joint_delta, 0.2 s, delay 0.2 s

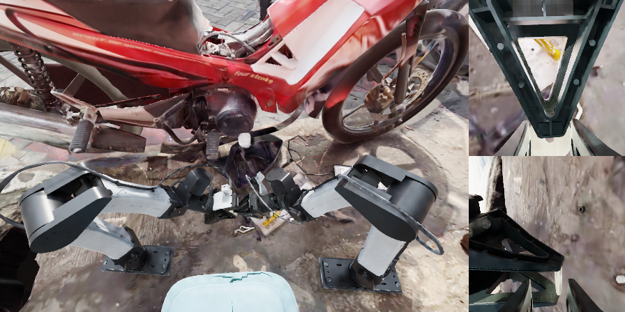R joints 49 107 31 37 -40 63, 164 24 139, -9 88 -47, 5 -47 -88, 26. L joints -46 89 23 16 29 27, 161 47 132, 5 -75 -66, -100 -9 3, 29. Camera -80 -6 834, 55 7 -83, 7 -100 -4

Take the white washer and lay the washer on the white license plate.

R505517500517515508501 L500495500505494502471
